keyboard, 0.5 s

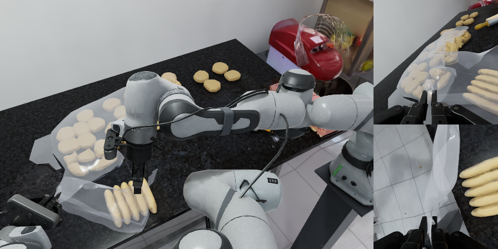R -145 797 512, -11 94 -33, -12 31 94, 10. L -382 796 486, 14 38 91, 86 41 -30, 9. Camera 1057, 0 72 70, 100 0 0

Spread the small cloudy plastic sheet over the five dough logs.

R> a8 f36 w12 k12 l2 x10 L> a10 f35 w12 k14 e3 l3 x9
